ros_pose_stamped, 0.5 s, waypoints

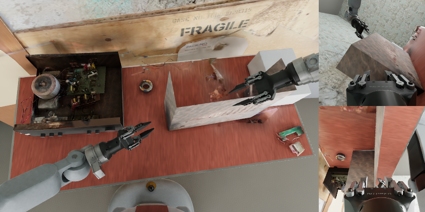R 411 -275 307, -11 69 -72, -99 -17 -1, 44. L 345 3 183, 46 -88 8, -46 -31 -83, 36. Camera 153 3 936, 34 -4 -94, -1 -100 4
right_pose: {position: {x: 0.4109, y: -0.2752, z: 0.3072}, orientation: {x: -0.709, y: 0.596, z: 0.286, w: 0.246}}
right_gripper: {position: 0.0436}
left_pose: {position: {x: 0.3454, y: 0.0035, z: 0.1830}, orientation: {x: 0.344, y: -0.584, z: 0.734, w: 0.038}}
left_gripper: {position: 0.0356}

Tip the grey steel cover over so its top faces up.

right_pose: {position: {x: 0.4115, y: -0.2906, z: 0.2728}, orientation: {x: -0.707, y: 0.600, z: 0.285, w: 0.245}}
right_gripper: {position: 0.0000}
left_pose: {position: {x: 0.3453, y: 0.0035, z: 0.1830}, orientation: {x: 0.344, y: -0.585, z: 0.734, w: 0.038}}
left_gripper: {position: 0.0347}
